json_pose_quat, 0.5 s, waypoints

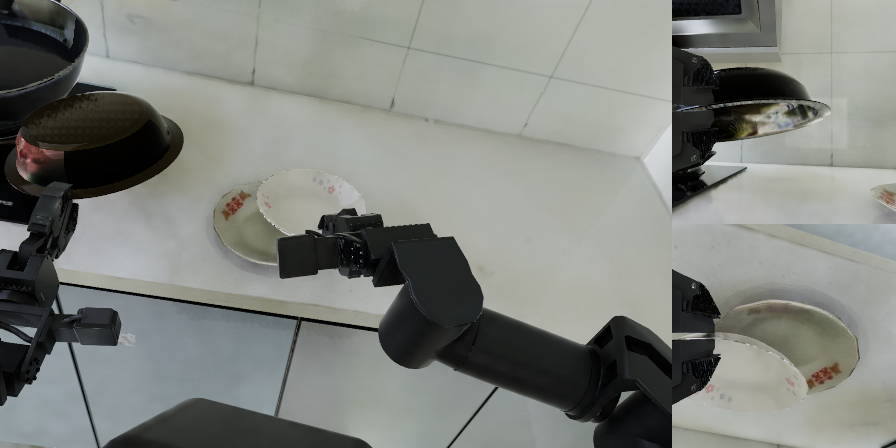R 587 -64 79, 66 25 -71, 66 25 71, 5. L 538 313 125, 99 1 13, 13 0 -99, 4. Camera -10 11 703, 71 -10 -70, 5 -98 19
{"right": {"position": [0.587, -0.064, 0.079], "rotation": [0.218, 0.528, 0.759, 0.314], "gripper": 0.005}, "left": {"position": [0.538, 0.313, 0.125], "rotation": [0.537, -0.468, 0.463, -0.528], "gripper": 0.004}}

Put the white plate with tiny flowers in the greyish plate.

{"right": {"position": [0.586, -0.028, 0.084], "rotation": [0.215, 0.506, 0.769, 0.324], "gripper": 0.000}, "left": {"gripper": 0.000}}
